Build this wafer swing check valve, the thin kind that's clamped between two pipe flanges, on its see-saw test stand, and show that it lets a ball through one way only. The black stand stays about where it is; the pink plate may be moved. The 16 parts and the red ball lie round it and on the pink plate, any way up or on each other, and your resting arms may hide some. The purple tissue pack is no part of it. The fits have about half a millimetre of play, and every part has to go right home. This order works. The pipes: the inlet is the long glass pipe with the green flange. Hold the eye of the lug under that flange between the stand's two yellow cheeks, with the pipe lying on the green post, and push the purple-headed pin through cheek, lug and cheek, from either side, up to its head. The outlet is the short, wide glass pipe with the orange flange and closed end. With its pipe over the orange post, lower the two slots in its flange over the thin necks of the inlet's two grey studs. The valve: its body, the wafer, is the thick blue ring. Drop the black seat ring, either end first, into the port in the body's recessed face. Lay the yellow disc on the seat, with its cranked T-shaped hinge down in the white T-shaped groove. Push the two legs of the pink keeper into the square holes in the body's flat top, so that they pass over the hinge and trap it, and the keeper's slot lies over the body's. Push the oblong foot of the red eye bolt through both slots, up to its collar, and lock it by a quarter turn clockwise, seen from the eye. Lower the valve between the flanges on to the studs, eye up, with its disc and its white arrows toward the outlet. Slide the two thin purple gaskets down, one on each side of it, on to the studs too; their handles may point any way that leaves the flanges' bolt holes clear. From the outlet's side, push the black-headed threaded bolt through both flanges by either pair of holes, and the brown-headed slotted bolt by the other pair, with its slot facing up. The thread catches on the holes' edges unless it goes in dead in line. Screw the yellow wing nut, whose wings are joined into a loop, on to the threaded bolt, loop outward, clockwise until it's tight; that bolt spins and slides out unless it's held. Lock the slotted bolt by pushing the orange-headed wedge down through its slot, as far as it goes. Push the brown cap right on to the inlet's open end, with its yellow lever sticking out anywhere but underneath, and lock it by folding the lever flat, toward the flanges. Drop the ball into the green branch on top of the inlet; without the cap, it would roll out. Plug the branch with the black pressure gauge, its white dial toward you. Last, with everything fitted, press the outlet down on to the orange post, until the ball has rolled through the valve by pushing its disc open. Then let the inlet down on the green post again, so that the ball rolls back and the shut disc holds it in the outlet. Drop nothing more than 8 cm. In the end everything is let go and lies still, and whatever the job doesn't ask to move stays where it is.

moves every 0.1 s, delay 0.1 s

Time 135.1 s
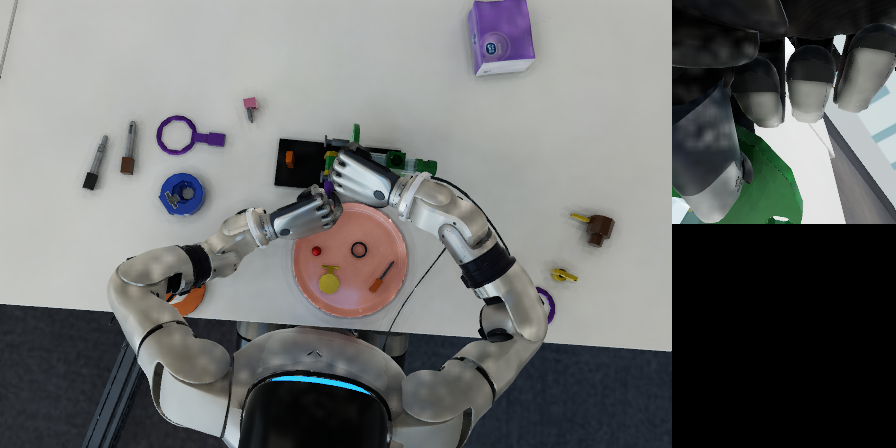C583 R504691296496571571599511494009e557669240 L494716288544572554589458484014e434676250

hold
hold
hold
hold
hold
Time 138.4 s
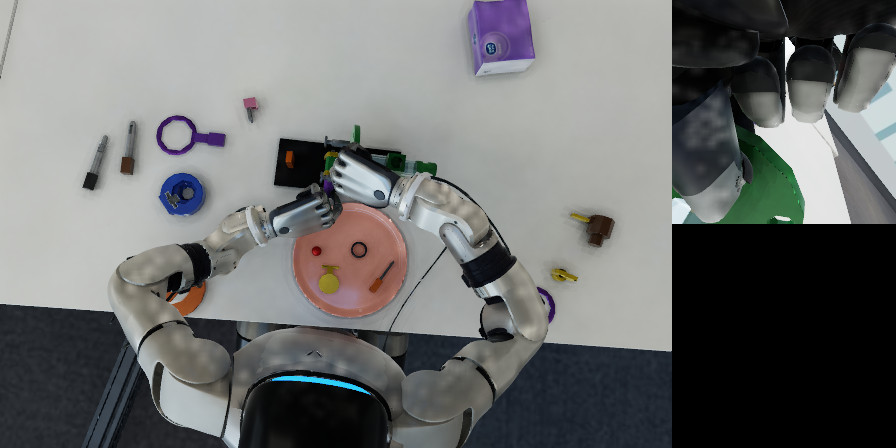C583 R504691296496572569599511494009e557669240 L494717289544572554589458483014e434676250

R500501500499500500507
R500495504502502503500
R500495504502502502500
R500496503
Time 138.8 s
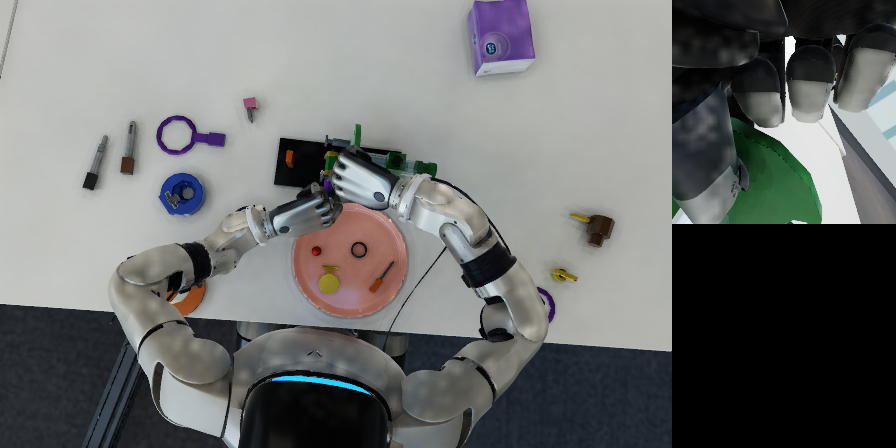C583 R504693295497574567599510494013e557669240 L494717289544572554589458483014e434676250

R500497502
R500497502
R499498501
hold
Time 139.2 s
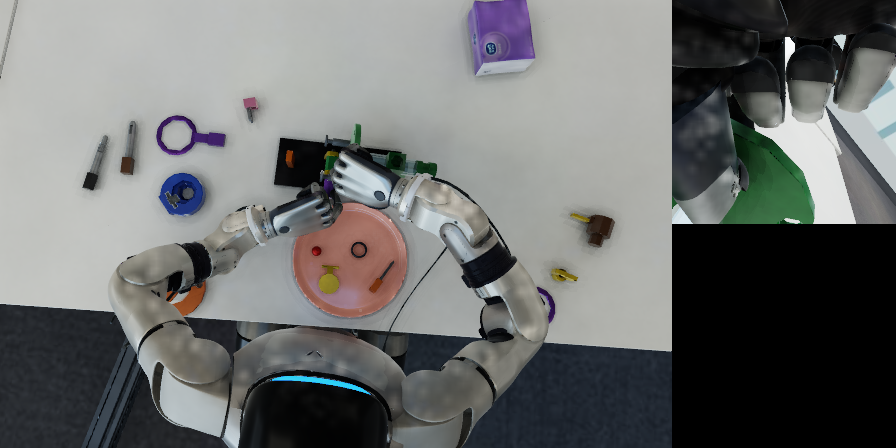C583 R505692295497573568599511493013e557669240 L494717289544572554589458483014e434676250

hold
hold
hold
L500500500500500500514
L500500500500500500511
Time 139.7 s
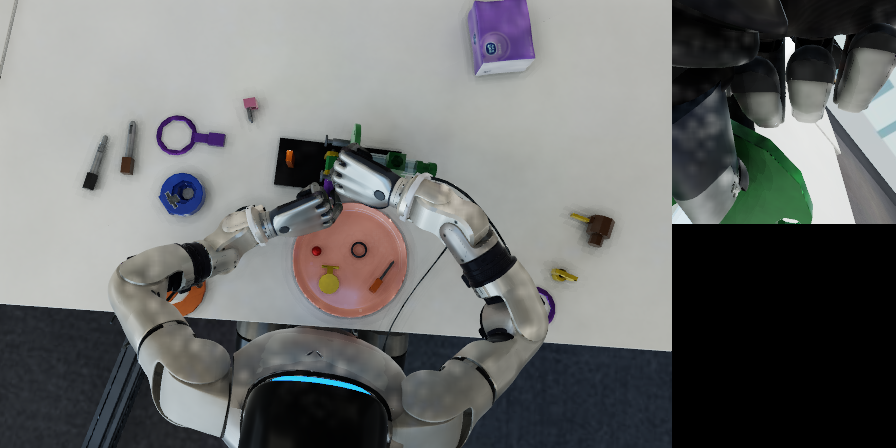C583 R505692295497573568599511493013e557669240 L494717289544572554589458483014e434676250

L500500500500500500508
hold
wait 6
R501490492500500501500 L497490494
R502480484 L493480488498500500500
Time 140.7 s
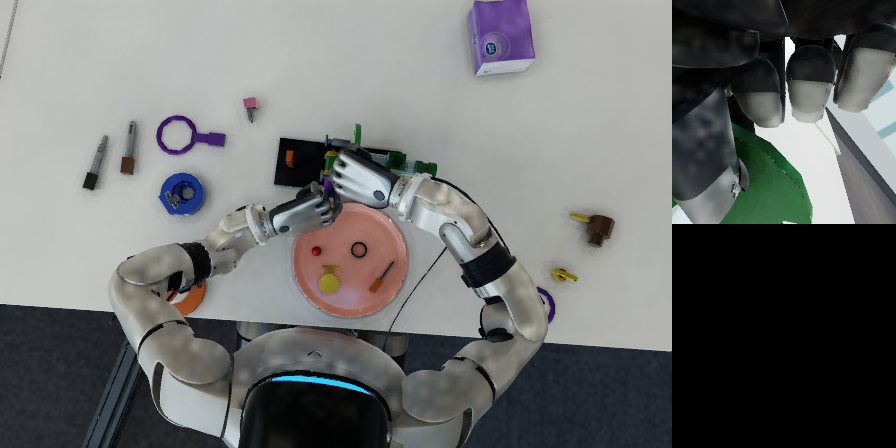C583 R504692295497573568599511493013e558669239 L493716289543572555589458484019e434675250

R510475483499503509500 L496476477491498499500
R517477488497506515500 L506478468485498497500
R522479494497509520500 L512483466480497496500
R522478496498509522500 L511488469478496497500
